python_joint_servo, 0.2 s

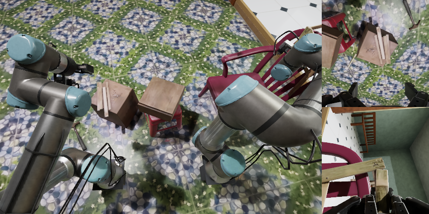R joints 38 -90 97 -9 90 -84, 513 -742 718, 62 -78 4, -11 -3 99, 25. L joints 71 -126 112 -104 -81 -16, 379 362 677, 49 -1 -87, 1 100 -1, 87. Camera -114 32 1247, 47 -3 -88, -4 -100 1
right.servo_j([0.667, -1.577, 1.691, -0.149, 1.566, -1.467])
right.gripper.move(0.025)
left.servo_j([1.243, -2.204, 1.958, -1.813, -1.421, -0.287])
left.gripper.move(0.087)

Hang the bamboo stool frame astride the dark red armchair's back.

right.servo_j([0.668, -1.573, 1.695, -0.154, 1.571, -1.467])
right.gripper.move(0.000)
